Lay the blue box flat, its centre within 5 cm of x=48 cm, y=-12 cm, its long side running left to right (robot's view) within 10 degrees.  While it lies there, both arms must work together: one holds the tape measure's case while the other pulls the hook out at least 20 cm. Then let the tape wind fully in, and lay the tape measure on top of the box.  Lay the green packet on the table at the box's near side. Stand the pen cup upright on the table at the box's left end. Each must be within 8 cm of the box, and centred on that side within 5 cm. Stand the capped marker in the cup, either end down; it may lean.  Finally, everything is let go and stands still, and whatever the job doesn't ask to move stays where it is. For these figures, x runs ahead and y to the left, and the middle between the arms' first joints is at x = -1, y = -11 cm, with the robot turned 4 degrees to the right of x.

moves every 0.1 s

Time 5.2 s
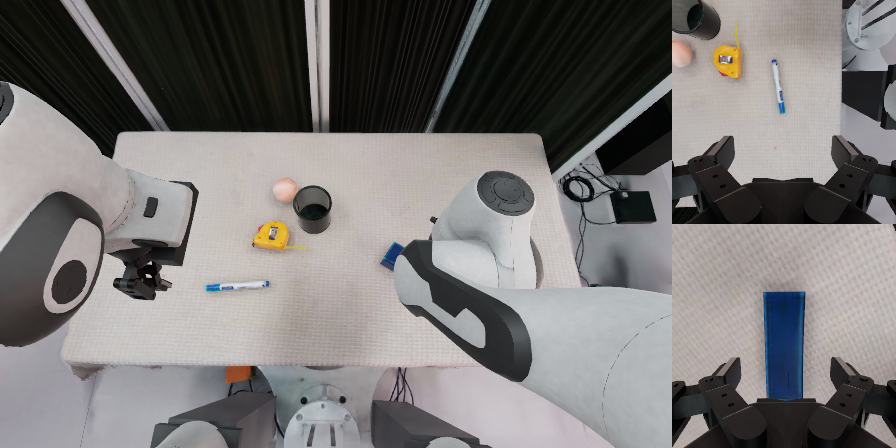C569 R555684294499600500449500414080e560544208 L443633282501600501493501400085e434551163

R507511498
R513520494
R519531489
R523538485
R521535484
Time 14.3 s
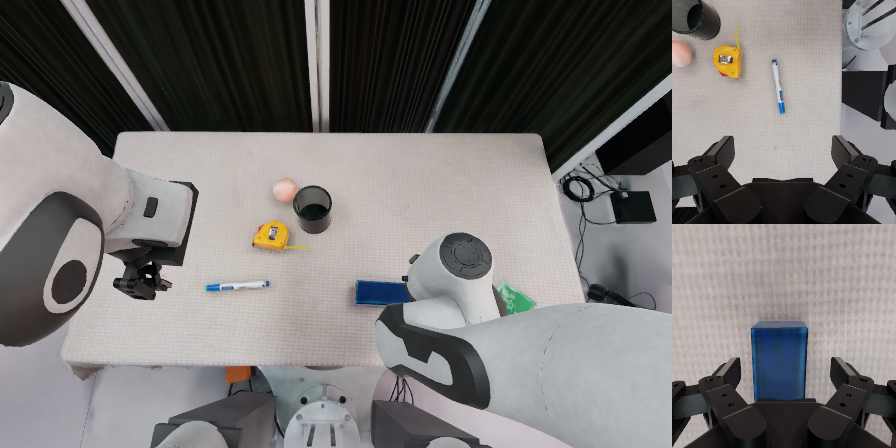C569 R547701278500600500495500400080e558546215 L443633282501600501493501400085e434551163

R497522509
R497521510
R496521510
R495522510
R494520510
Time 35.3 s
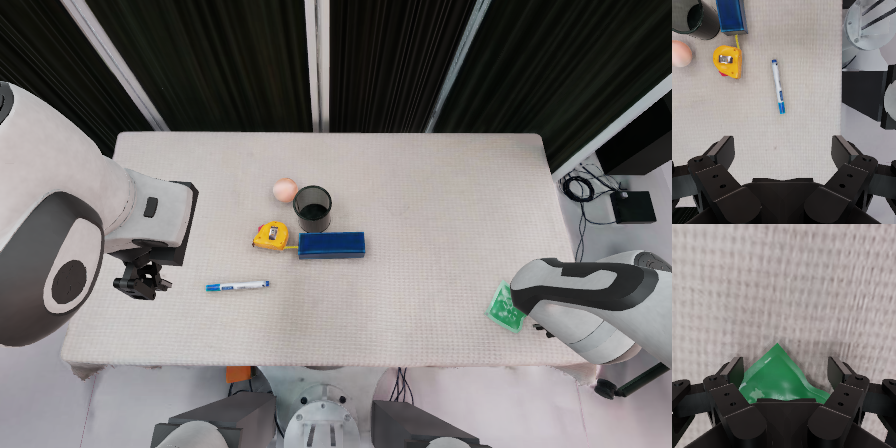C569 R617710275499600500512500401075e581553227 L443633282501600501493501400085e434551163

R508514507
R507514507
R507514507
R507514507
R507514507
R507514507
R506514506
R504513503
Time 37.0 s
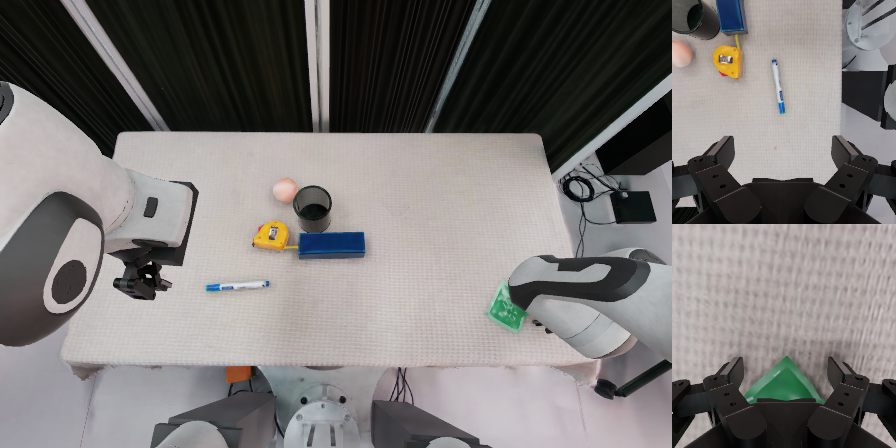C569 R619712277500600501511501401075e583555230 L443633282501600501493501400085e434551163

R464489496499507500500
R458489493499508500500
R455489491499509500500
R456489488500509500500
R459489487500510500500
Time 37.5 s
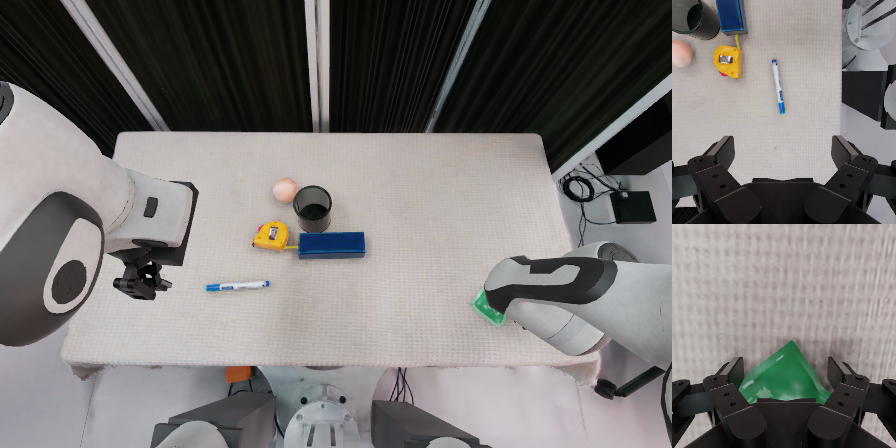C569 R607712279500600500503500400075e578554230 L443633282501600501493501400085e434551163

R460490486500510500500
R461490486500510500500
R460490486500509500500
R460490486501509500500
R459490484501509500500
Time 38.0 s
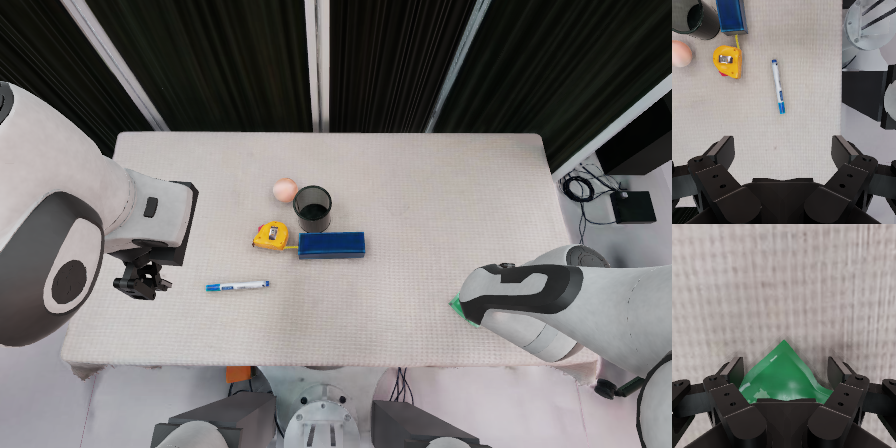C569 R595712277500600500493500400075e572552230 L443633282501600501493501400085e434551163

R460490484501510500500
R459490483500510500500
R459490483500509500500
R459490483500509500500
R460490482500509500500
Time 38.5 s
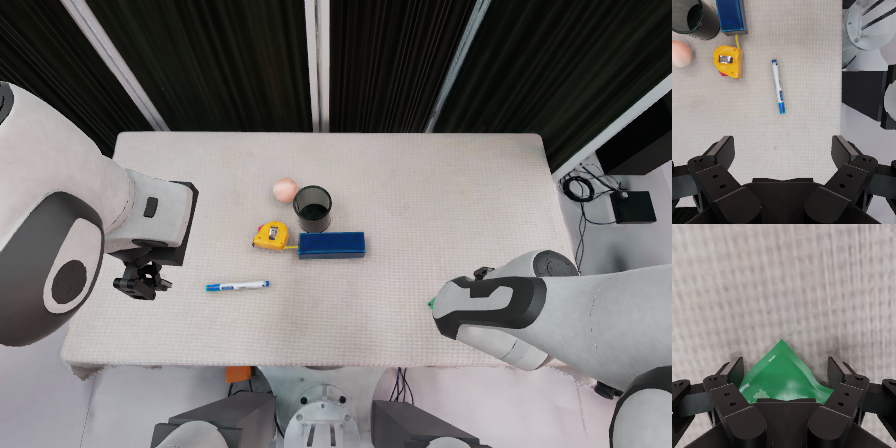C569 R584712275500600499484499401075e568551229 L443633282501600501493501400085e434551163

R461490483501509500500
R462490483501509500500
R462490484501510500500
R462490485501510500500
R461490487501510500500
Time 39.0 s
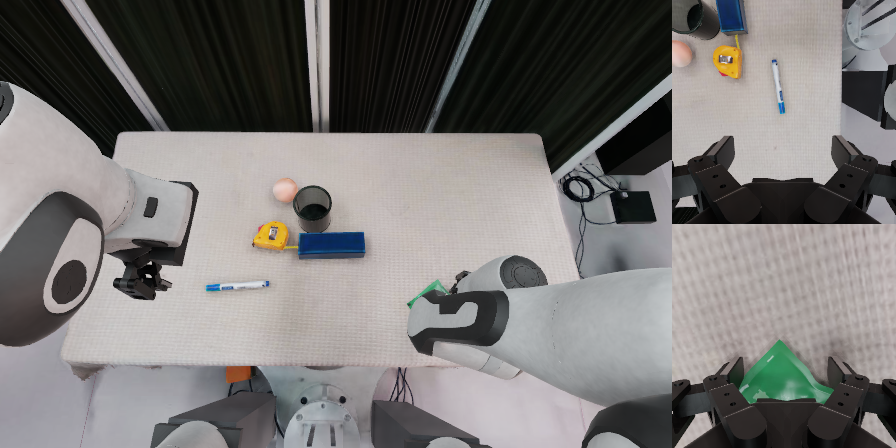C569 R570712273500600499474499404075e561550227 L443633282501600501493501400085e434551163

R461491487501509500500
R462492489501509500500
R464493489501509500500
R465494490501510500500
R465496491500510500500
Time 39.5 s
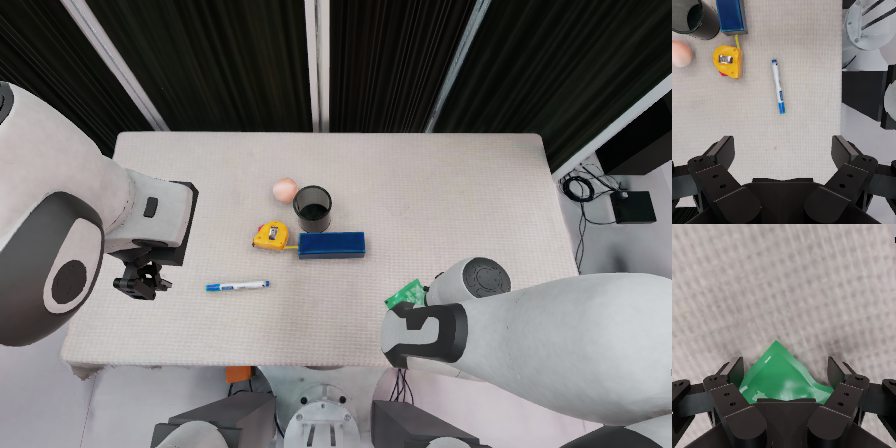C569 R557712272500600500465500406075e555550226 L443633282501600501493501400085e434551163

R465497493500510500500
R465498495500509500500
R466498497500509500500
R466499500500509500500
R466499501500510500500
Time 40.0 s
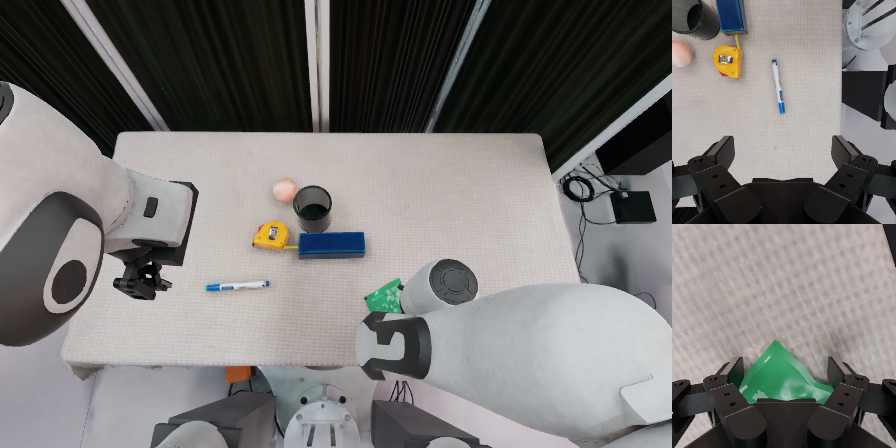C569 R544711272500600501456501410075e550550225 L443633282501600501493501400085e434551163

R467501502499510500500
R468502502498510500500
R469503502498510499500
R470504503498510499500
R470504503498510499500
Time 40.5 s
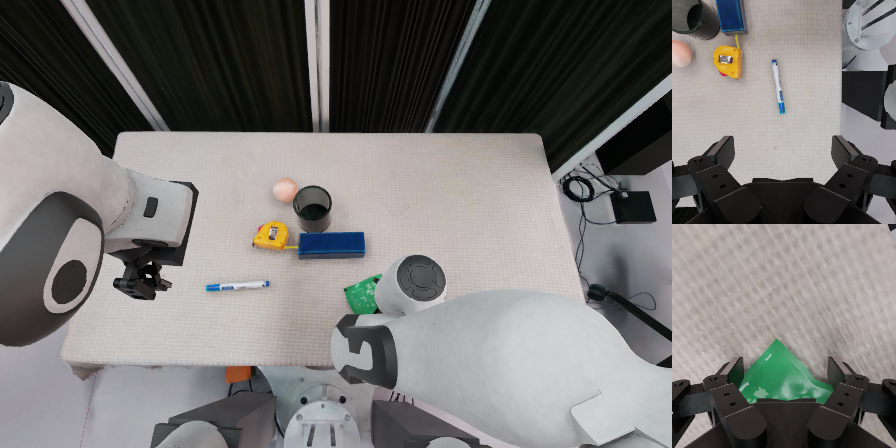C569 R532711275499600502447501415075e545551224 L443633282501600501493501400085e434551163

R469504503497509499500
R470504504497509499500
R471504505497509499500
R473504505498509498500e477506498
R480504502498508498500e480506498
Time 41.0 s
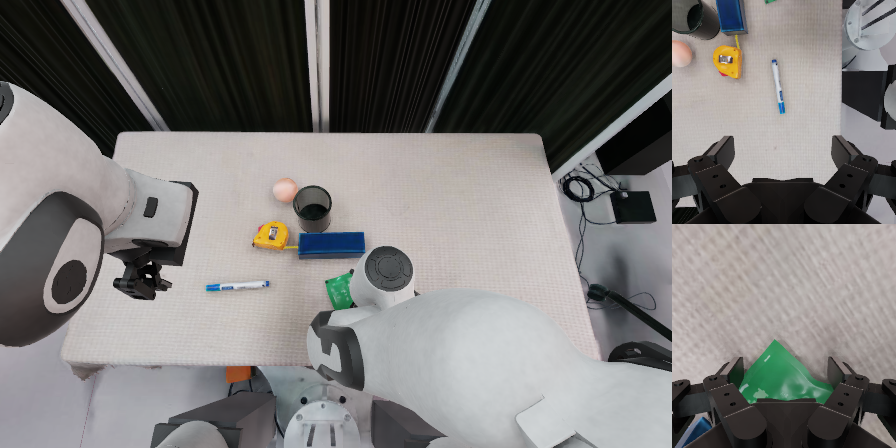C569 R521711278498600502440501420075e539552224 L443633282501600501493501400085e434551163

R483504501498507498500
R486504500498506498500
R488503500498506499500
R490503500498506499500
R492502499498505499500
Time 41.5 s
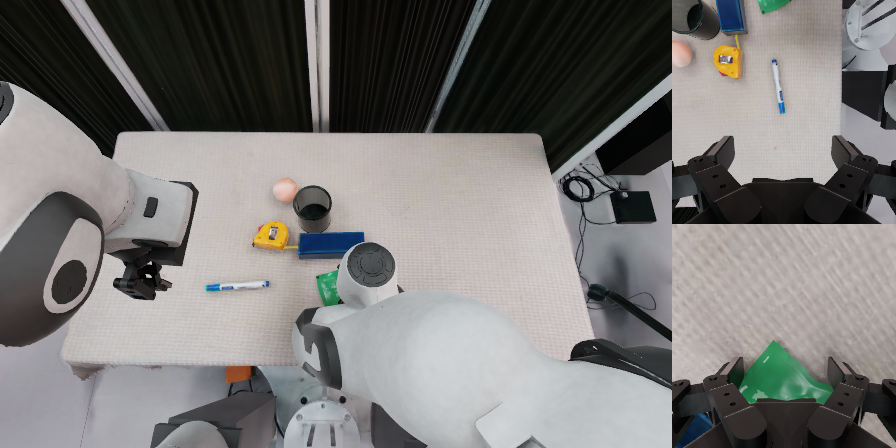C569 R515711279499600502436501423075e535554224 L443633282501600501493501400085e434551163

R492502498497505498500
R491502498497505498500
R491502498498504498500
R494502498498503498500
R497503497498503498500
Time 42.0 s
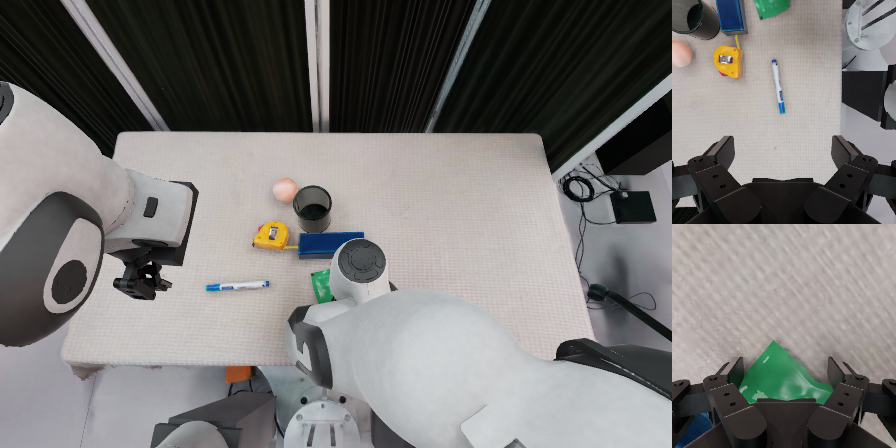C569 R512711280499600502434500424075e534554224 L443633282501600501493501400085e434551163

R500502496498503498500
R501502496498503498500
R501501496498502498500
R501501496498502498500
R500501496498502498500
R500501496
R500501496
R500501495
R501502495
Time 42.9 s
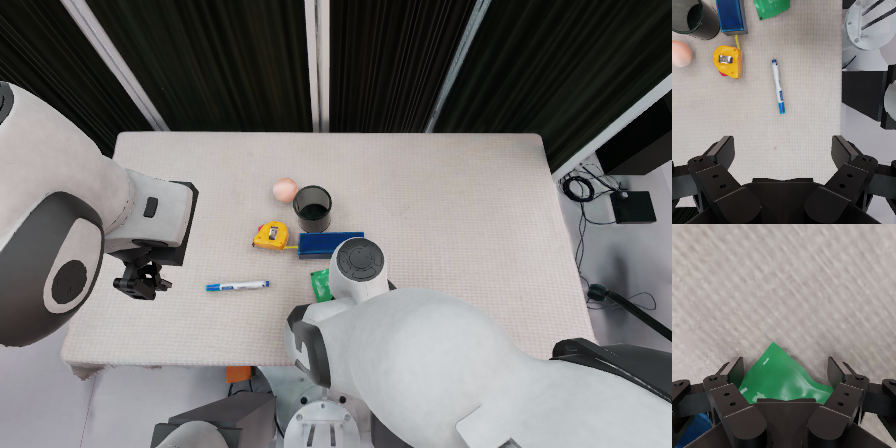C569 R512712280499600501434500425075e533554224 L443633282501600501493501400085e434551163

R500501496
R501501497
R501501498
R501501498
R501501498
R501501497
R501501497
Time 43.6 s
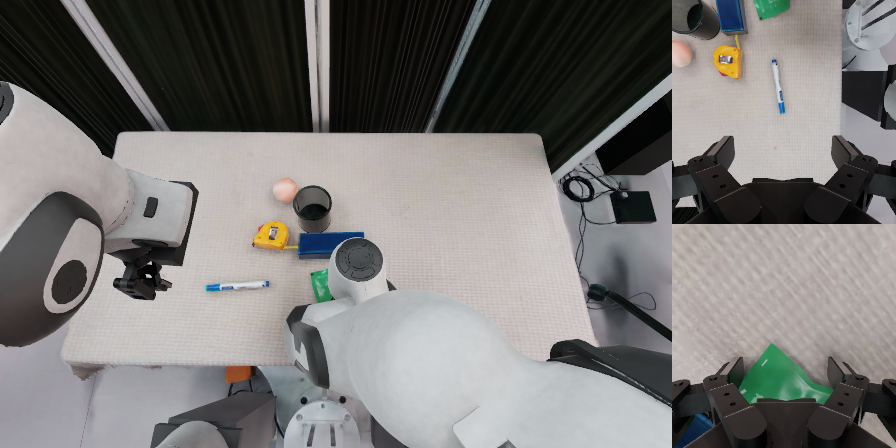C569 R512712280499600500433500426075e533555224 L443633282501600501493501400085e434551163

R501501498
hold
hold
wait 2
R503486496 L489506504
R506472494 L478513507
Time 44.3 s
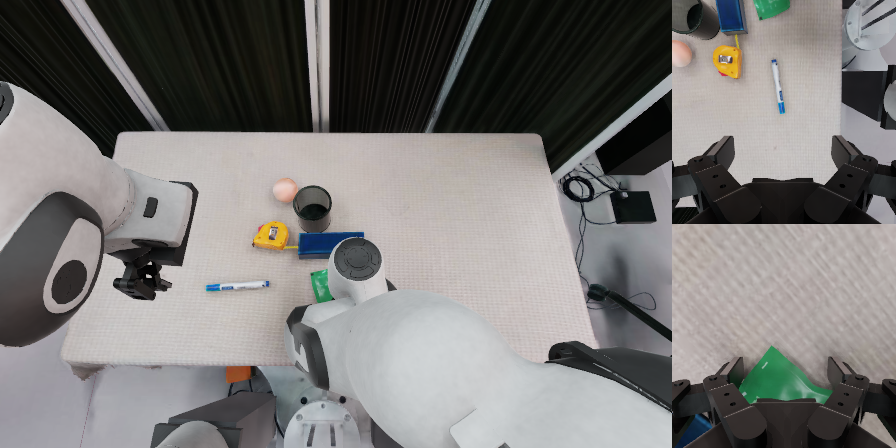C569 R513712279501600500433501426075e534554223 L443634282501600501494501400085e435551163

R504457495 L466519511
R499444494 L458524516500499501500
R496437491500499504500 L455526518
R496447488500499505500 L465521516
R494449488500498506500 L466521516
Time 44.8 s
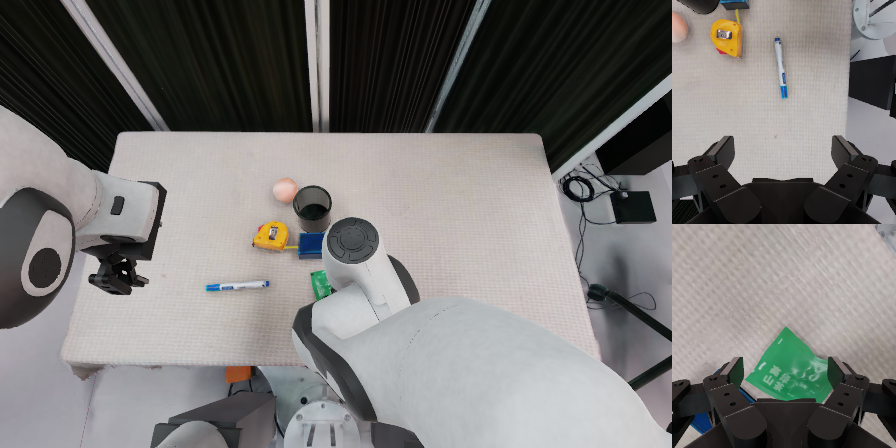C569 R513696283504600501433503426075e543548214 L431641285502600501496501400085e435549168

R492452490499496505500 L464521517
R490450493499495504500 L459523518
R491459495500496503500 L465519515
R484463505500493503500 L463520516499500501500
R477468512500490502500 L462521517
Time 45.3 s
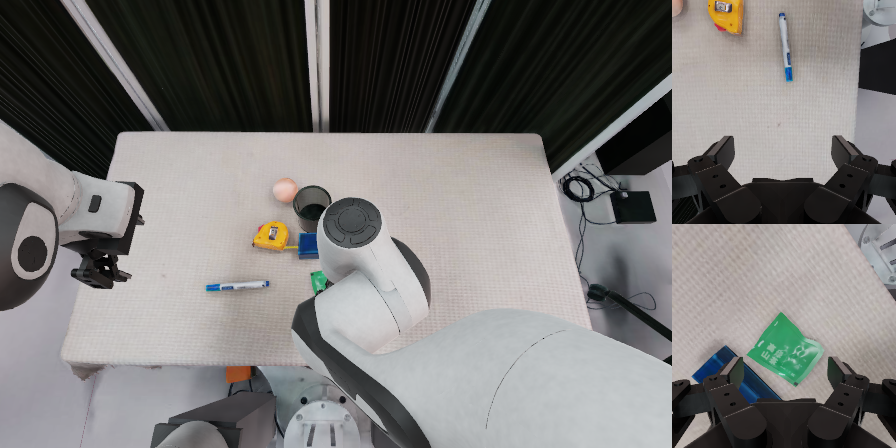C569 R509683284501600500437501423075e554544208 L420648288502600501497501400085e434546175

R472471518500487502500 L458521519
R466479523500484501500 L461519519
R462488527499483501500 L466516517
R460497529499483501500 L471514515
R468504523498487500500 L478509513
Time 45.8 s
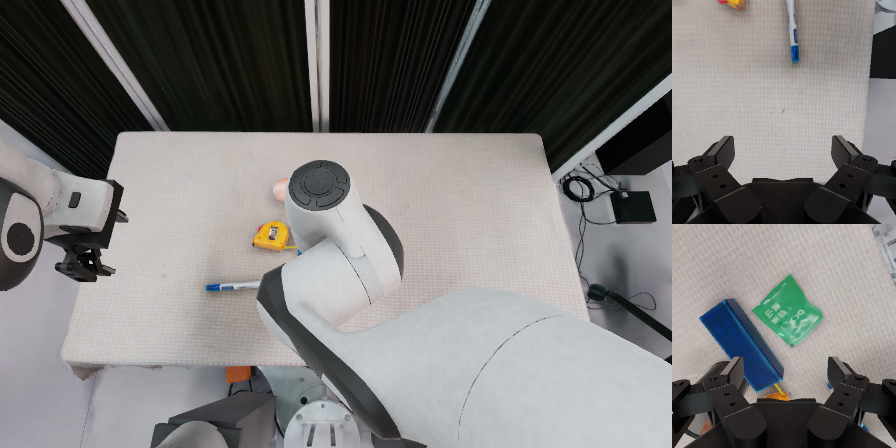C569 R498675293500600501450501413075e549545210 L409654291502600500497500400085e433544184

R467507525498487500500 L484505510
R465507526498486500500 L488502508
R461504529498484501500 L490501507
R468502524498487501500 L490501507
R467503525498487502500 L491501507
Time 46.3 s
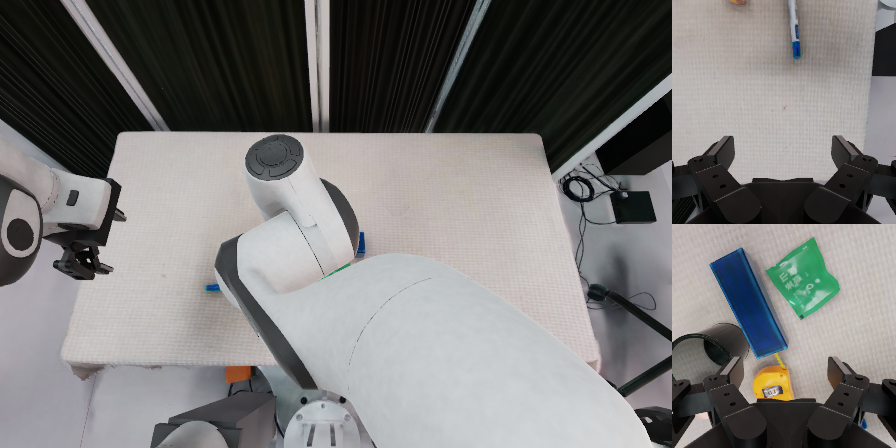C569 R486677302502600502465502407075e537550216 L408654292502600500497500400085e433543186

R466504527498486502500 L491501507
R463505531498485502500 L491501506
R470504526498488502500 L491501506
R474515522498490503500 L491501506
R480523517498491503500 L491501506
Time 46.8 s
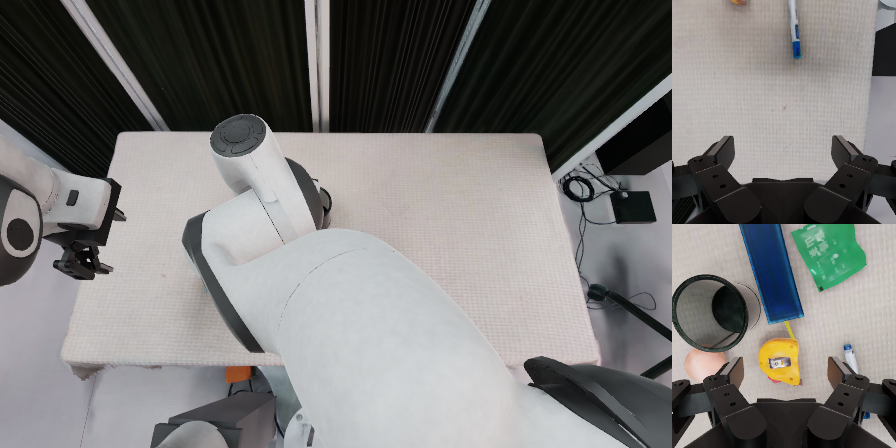C569 R476679310503600502478503402075e527556222 L408654292502600500497500400085e433543186

R483527514497492503500 L491501506
R485526513498493503500 L492501506
R485522513499495504500 L494502504
R488513511499496505500 L496502503
R489510509499497505500e500508514 L498501502
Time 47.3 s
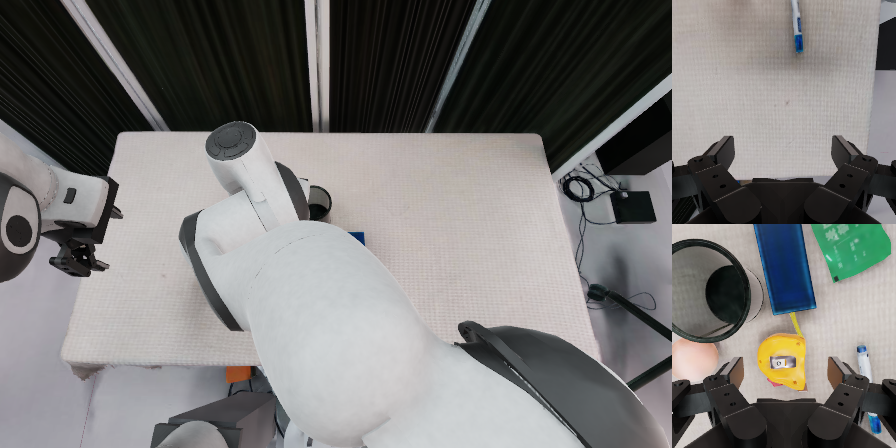C569 R472688313505600500484501401075e521562227 L406655294501600500496500400085e433543188

R491507508499497505500
R491506508500497505500
R493506508500497505500
R493507508500497504500
R492507507500497504500
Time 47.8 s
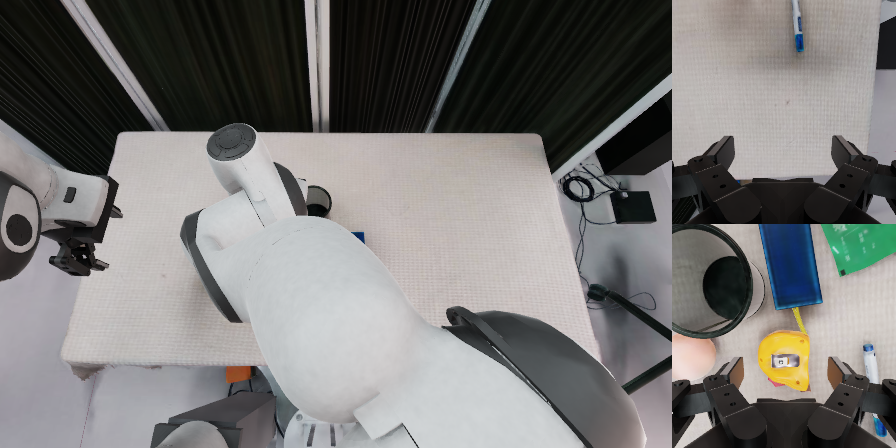C569 R471691314504600500485500401075e520564229 L406655294501600500496500400085e433543188

R492506507500497504500
R493504507500497505500
R494501506500497505500
R495499505500498505500
R495498505500498505500
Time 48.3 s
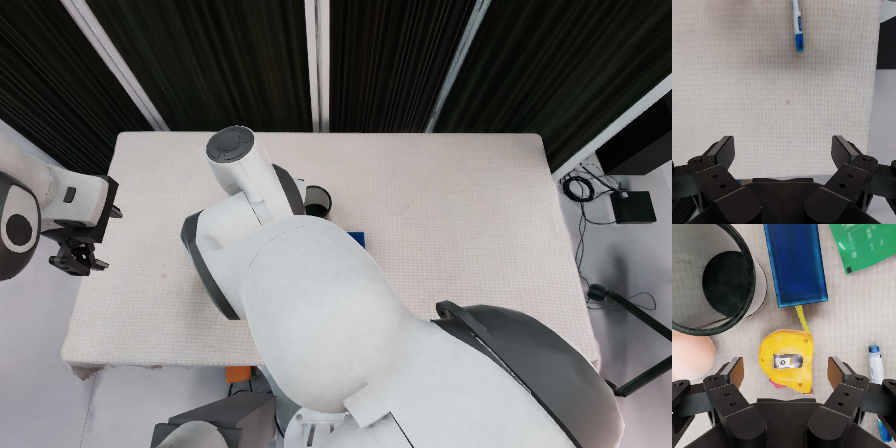C569 R471693315504600500487501401075e519566230 L406655294501600500496500400085e433543188

R495497504500498505500
R495497504500498505500
R495497504500498505500
R495498504500499505500
R495498503499499505500
R496498503499499504500
R496498502499499504500
R496498501499499503500
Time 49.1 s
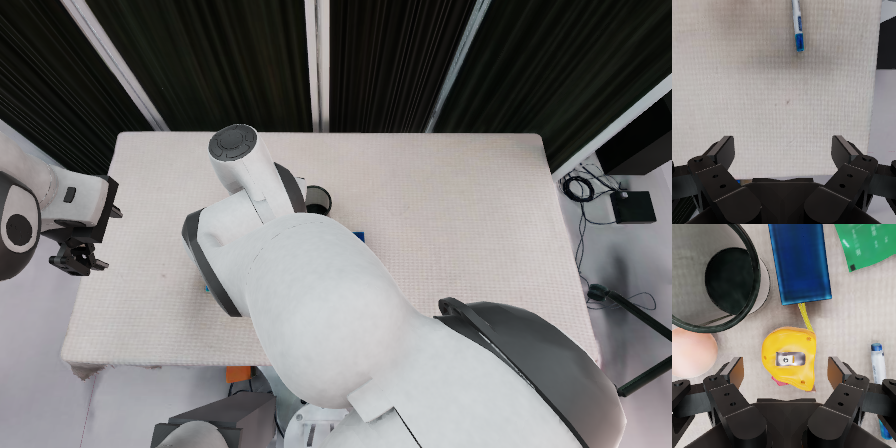C569 R470693316503600500487501401075e520566231 L406655294501600500496500400085e433543188

R496498501499499503500
R496498501499499503500
R497498501499499503500
R497498501499499503500
R497498501499499503500
R497498501499499503500
R497498500499500503500
R498498501
hold
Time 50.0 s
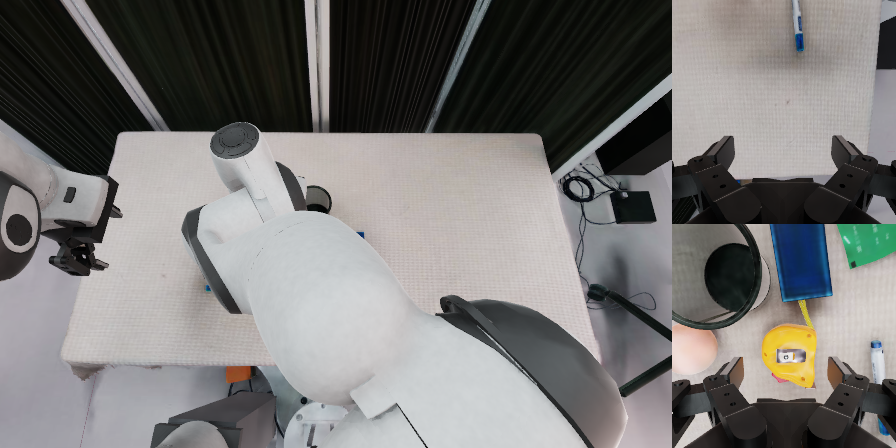C569 R470693316501600500488500401075e520566231 L406655294501600500496500400085e433543188

hold
R498499499
R498499499
hold
hold
hold
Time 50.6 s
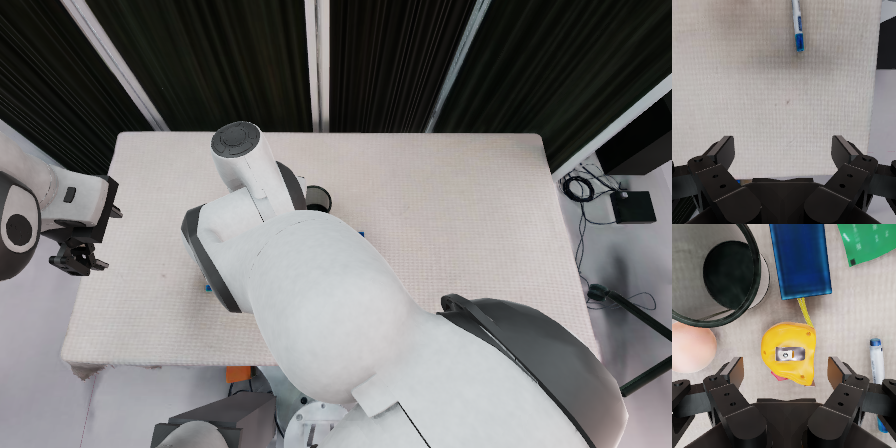C569 R469693316500600500488500401075e520566231 L406655294501600500496500400085e433543188

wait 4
R500510498500502500510
R499521497500504500510
R500530498500504500510
R502535498501503499500
R503530499
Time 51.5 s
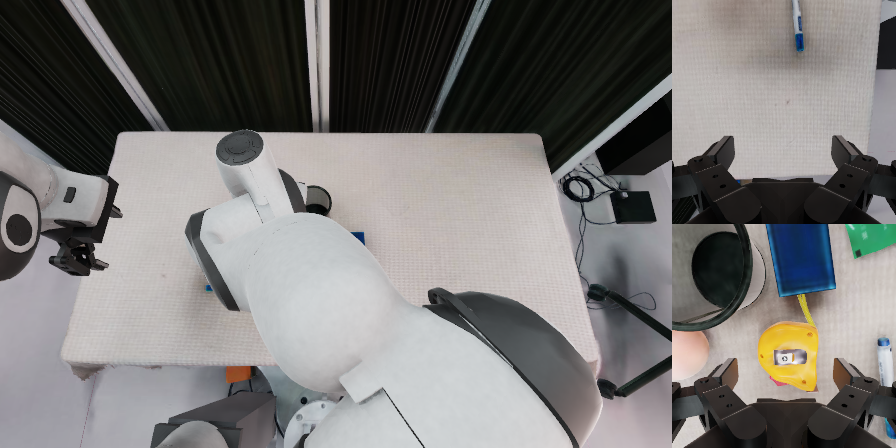C569 R468699316499600500486500401085e518568233 L406655294501600500496500400085e433543188

R503526499
R502521499
R501517499
R501515500
R500514500
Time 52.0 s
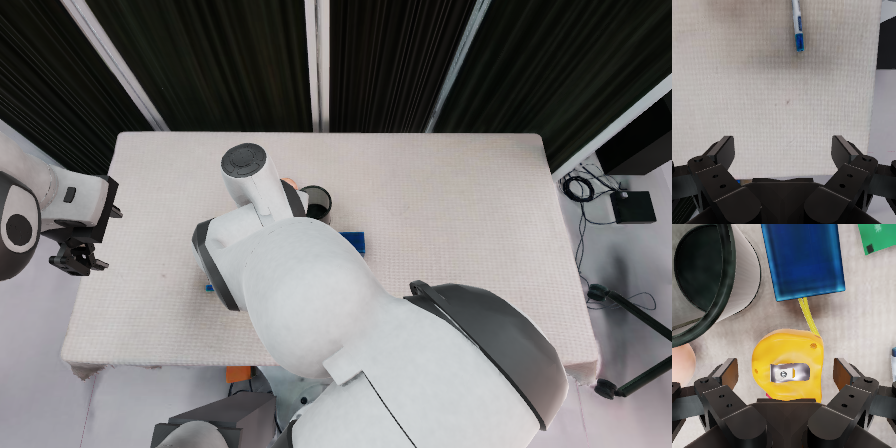C569 R469705316500600500485500401085e516571235 L406655294501600500496500400085e433543188

R500514500
R500514501
R500514501
R500513502
R500510502
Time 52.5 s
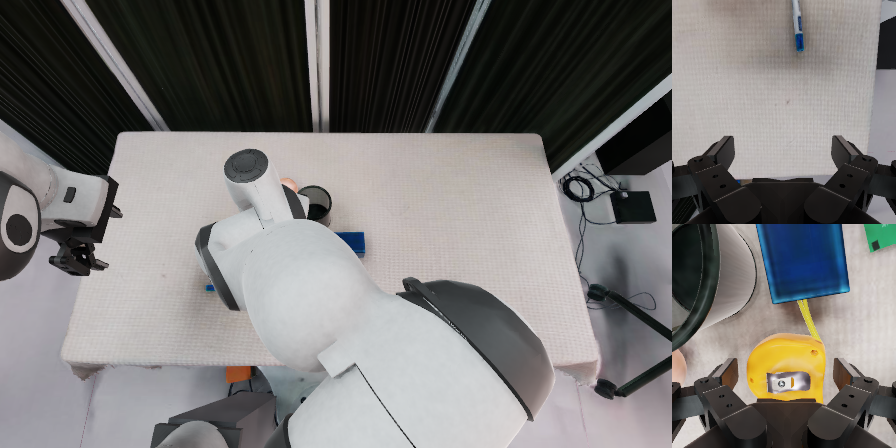C569 R469708315500600500485500401085e515573236 L406655294501600500496500400085e433543188

R500507502
R499505502
R499504502
R499504502
R499504502
R499504502
R499504502
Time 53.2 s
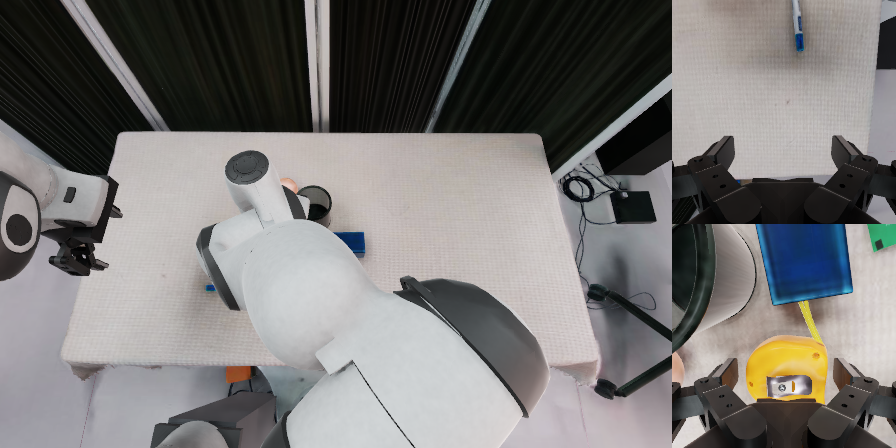C569 R469710315500600500484500401085e515574236 L406655294501600500496500400085e433543188

R499503502
hold
hold
hold
hold
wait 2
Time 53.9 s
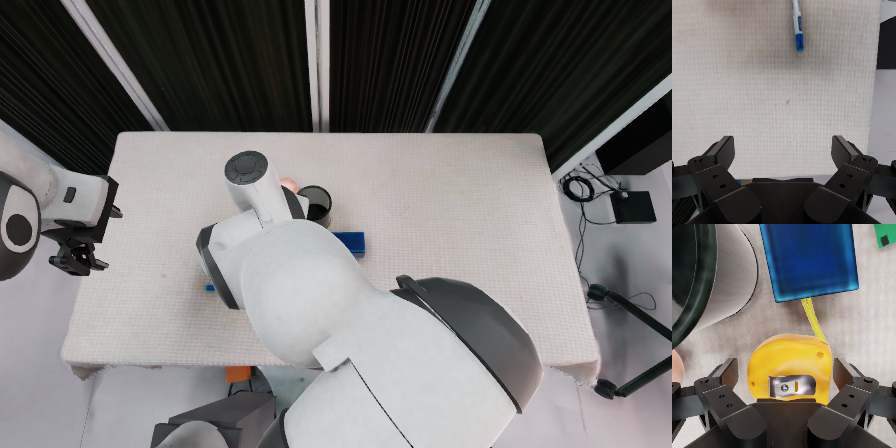C569 R469710316500600500485500401085e514574236 L406655294501600500496500400085e433543188

R500499499499501500460
R500499499499501500460
R501499499499501500460
R501499499499500500460
R501500499499500500460
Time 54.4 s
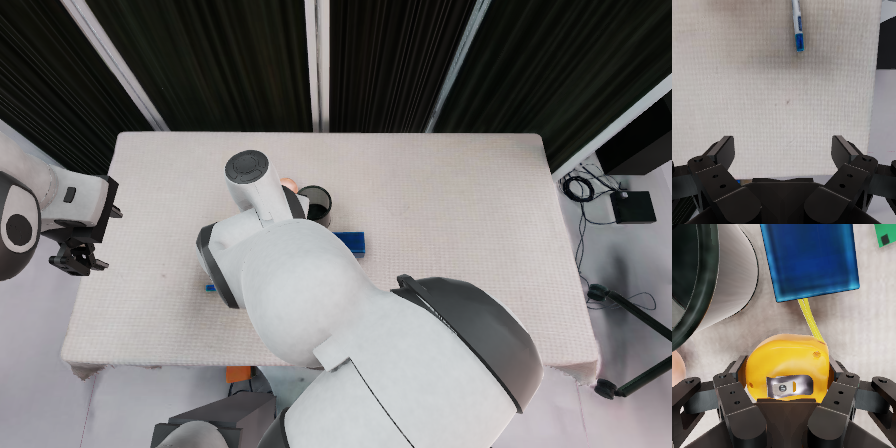C569 R469710316500600500484500401064e515574237 L406655294501600500496500400085e433543188

R501500498499500500460
R501500498499500500460
hold
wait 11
R501485498 L512498500501496498460
R501471498 L525497500502493494460
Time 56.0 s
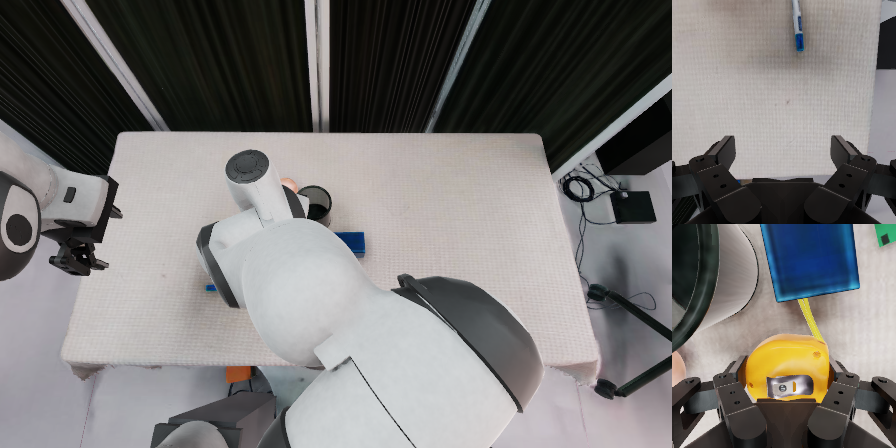C569 R469710316500600500484500401064e515574236 L406655294501600500496500400076e433543188

R502456498 L538495500504489491460
R504443497499501500490 L550494500505487489460
R507435497 L556492498505486488468
R509446496 L546492496505489490480
R514448493498502499490 L545491495505489490494
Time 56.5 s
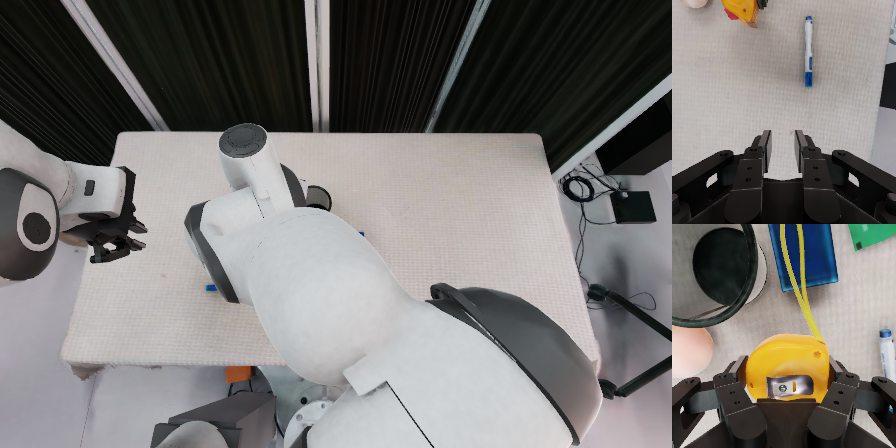C569 R467695317496600498483498402064e520568233 L419654296511599504508503400022e433543186

R520451490496503499490 L546491495506487489500
R524449488495504499490 L551490495506486488500
R522458489496504499490 L543492494505488490500
R527464488493506501490 L546491494505488490500
R533471485490509503490 L550491494506486488500
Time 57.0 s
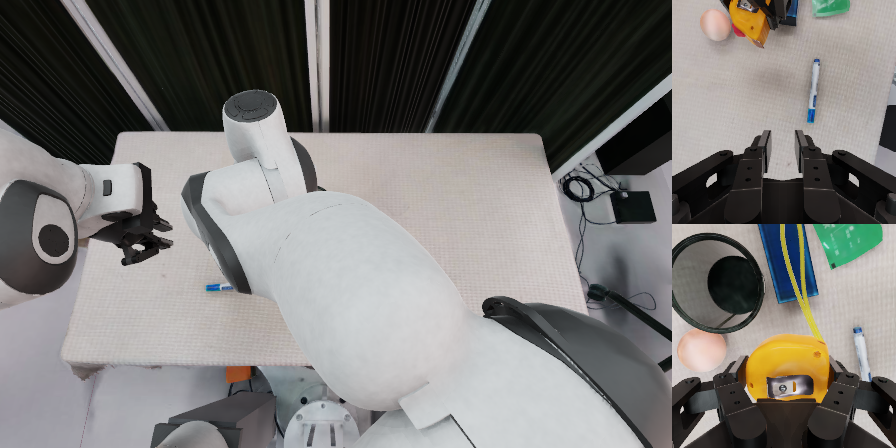C569 R471683317495600493479492402064e525562231 L430652296520598510519506402022e432544181

R536477484489510504490 L552491495506486487500
R539482483488511506490 L556490493506485487500
R540486482487511507490 L557490493506485486500
R537488481487509507490 L555490492506485487500
R537490481487509507490 L555490492506485486500
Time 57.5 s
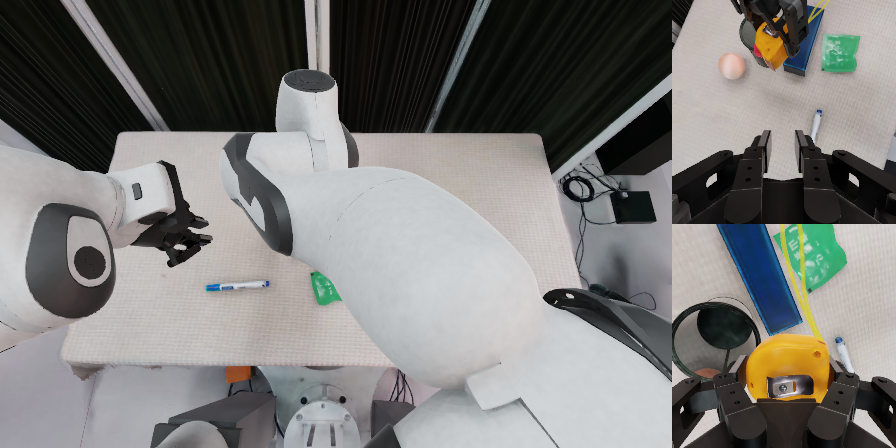C569 R484679315486596477465474410064e532560232 L449650297532592521536508407022e431546176

R536490481487509507490 L555489492506485486500
R533489481488509507490 L552490492505485486500
R534489481487509507490 L553490491505485486500
R535488480487510508490 L553490491505485485500
R533488481487509508490 L550490491505485486500
